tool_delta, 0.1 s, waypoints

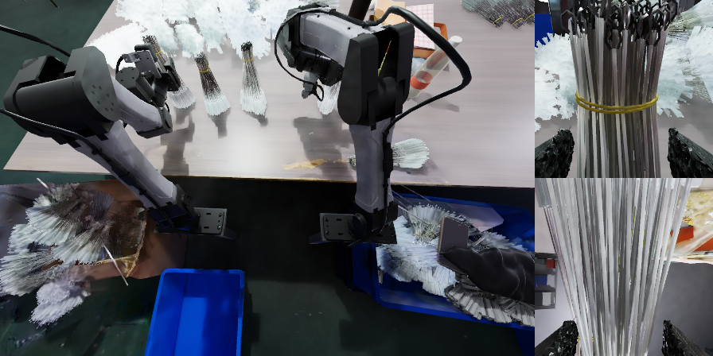R 223 399 524, 84 45 29, -34 1 94, 53. L -348 388 560, -4 -4 100, 100 0 4, 60. Camera 560, -2 93 37, 100 2 0

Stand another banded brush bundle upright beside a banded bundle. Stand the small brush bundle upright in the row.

R504503501499501501537 L482500497500494498530
